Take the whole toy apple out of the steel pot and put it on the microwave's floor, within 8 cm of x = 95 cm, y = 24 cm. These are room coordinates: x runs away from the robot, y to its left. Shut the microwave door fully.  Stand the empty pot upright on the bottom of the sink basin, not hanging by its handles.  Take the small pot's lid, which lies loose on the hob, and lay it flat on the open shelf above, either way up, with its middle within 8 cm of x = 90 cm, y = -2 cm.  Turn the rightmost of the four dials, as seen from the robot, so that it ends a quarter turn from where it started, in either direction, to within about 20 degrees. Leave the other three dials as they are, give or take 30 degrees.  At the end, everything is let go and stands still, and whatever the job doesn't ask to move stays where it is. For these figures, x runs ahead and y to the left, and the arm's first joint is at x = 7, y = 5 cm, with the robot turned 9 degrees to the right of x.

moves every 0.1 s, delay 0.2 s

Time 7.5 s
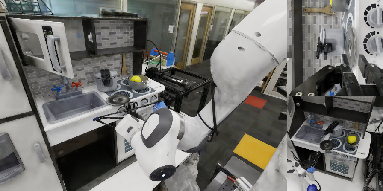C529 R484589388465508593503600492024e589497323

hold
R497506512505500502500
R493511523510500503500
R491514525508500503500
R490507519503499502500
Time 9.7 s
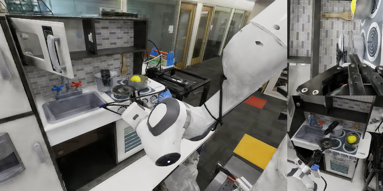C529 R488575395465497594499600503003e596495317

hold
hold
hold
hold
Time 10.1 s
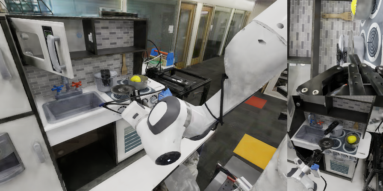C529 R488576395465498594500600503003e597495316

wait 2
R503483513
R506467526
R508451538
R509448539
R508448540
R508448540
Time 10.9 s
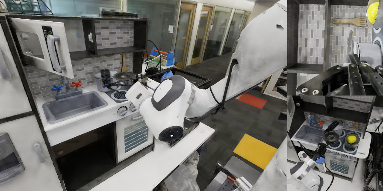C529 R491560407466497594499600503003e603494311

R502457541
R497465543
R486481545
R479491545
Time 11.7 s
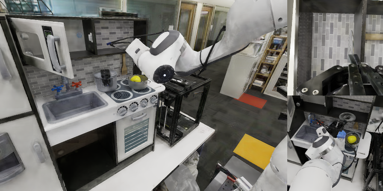C529 R486537444466497594499600503003e599495325

R492505508
R495508505
R497507502500500500521
R498502500500500501521
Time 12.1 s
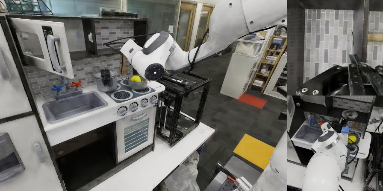C529 R480540453465498594500600503003e594498335

R499499499500500500519
R500499499500500500509
hold
hold
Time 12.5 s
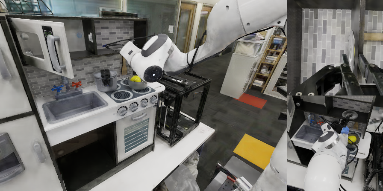C529 R479541454466497594499600503024e593498335

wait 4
R507501484
R513502469499501501500
R516506471494508510505
R513511485490516518505
R507518498487520521510
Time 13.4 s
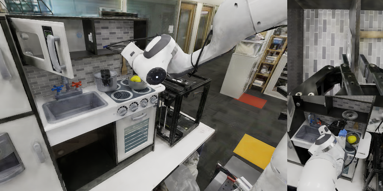C529 R483541446467498595495600500024e595496331

R506518500486521522506
R507515502486521523510
R507515501486521523505
R507516501485521523510
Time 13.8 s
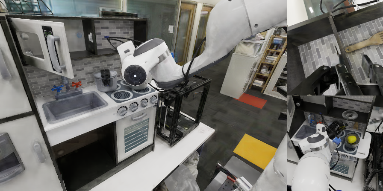C529 R488548444495511599461591488036e592497332

R507516501485521523505
R506516501485521523512
R506517500485521523506
R506516499485521523511
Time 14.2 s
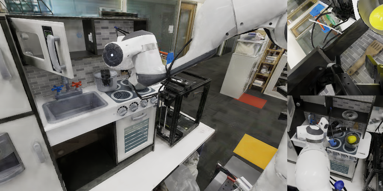C529 R491555444517535592428568488046e587500337

R507516500485521523505
R506517500485521523512
R506517500485521524506
R506516500486520523510
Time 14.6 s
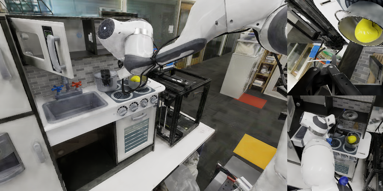C529 R495562443526562574407536503058e584503342

R506516500486519522505
R504513500489514517508
R502509500492510512500
R500504498497505506500
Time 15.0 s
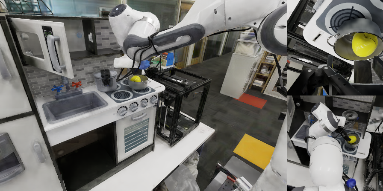C529 R498568443520583552404507527069e585503345

R500501499
hold
hold
hold
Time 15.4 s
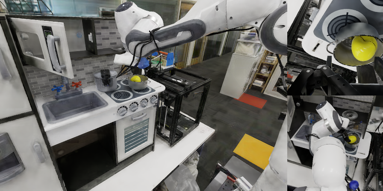C529 R498570443517587546406500533072e586504346

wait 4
R495510512
R490519523500501500500
R489524528
R491520523500502499500
R496511512
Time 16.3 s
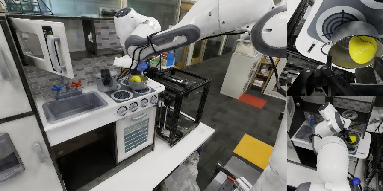C529 R496576449517587546406500534072e584506350

R499510508
R502510507
R502512507
R502513507
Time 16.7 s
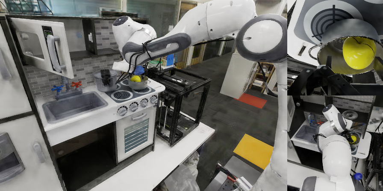C529 R495582455519587546407501536072e580511356

R503513507
R503511507
R502510506
R501506503500500500460
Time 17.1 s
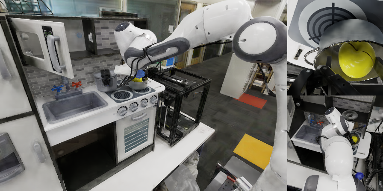C529 R496587458518587546407501535072e580512358

R500502501500500500460
R500499500500500500460
R500499500500500500460
R500499500500500500460
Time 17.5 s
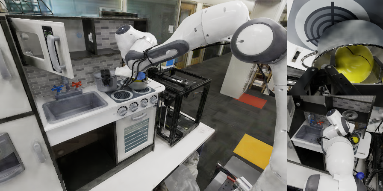C529 R496589459518587546406501535062e580513358

R500499500500500500460
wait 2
R498490494
R496480489
R497470482
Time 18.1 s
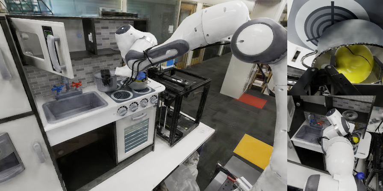C529 R496588459518587546406501535062e580512357

R499468481
R502471482
R504473483
R503486490
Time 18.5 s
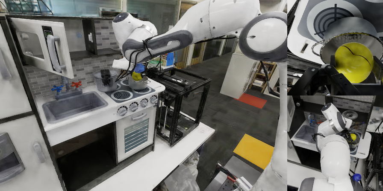C529 R495575451518587547406501535062e581509353

R502498497
R500505501
R499502502
hold
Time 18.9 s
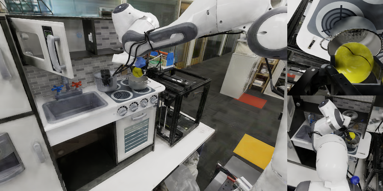C529 R496571448519587546407501535062e583507350

hold
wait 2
R490488489503490501490
R480475477506481502490
R475463464509474503490
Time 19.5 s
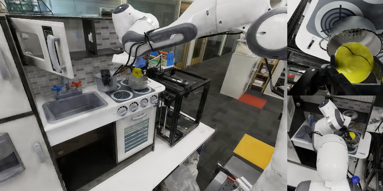C529 R494571448517587547405501533062e583506349

R473461463510470503490
R469463465509470504490
R469465465509471503490
R463467466508473503490
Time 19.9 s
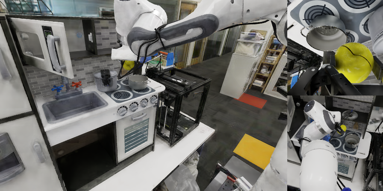C529 R481554434492579560400495492062e591499336

R460471468507475503490
R453475472506477502490
R449477473506479502490
R445479474506480502490
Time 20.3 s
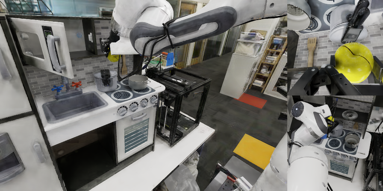C529 R462539418461570560414496449062e594497329

R446480477506480503490
R452485490505485502490
R456491500503490501490
R460497513502494500490
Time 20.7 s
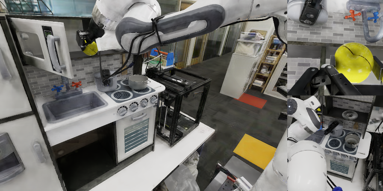C529 R442532409444564553430499429062e588499334

R463500519501497500490
R466503526
R465504528
R471504524
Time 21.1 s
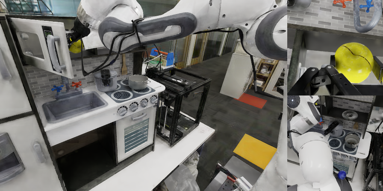C529 R424532416440562550436500423062e574510346

R477503519
R488504510
R494506505
R498504502500500501514
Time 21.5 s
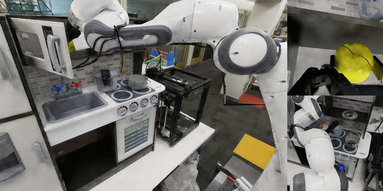C529 R415535423440562550436500423061e564520352

R499500501500500501513
R500500500500500500513
R500500500500500500507
hold
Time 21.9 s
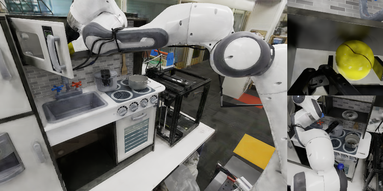C529 R414536424440562550436500423075e562522353

hold
hold
R511491492
R521483483
R532477475
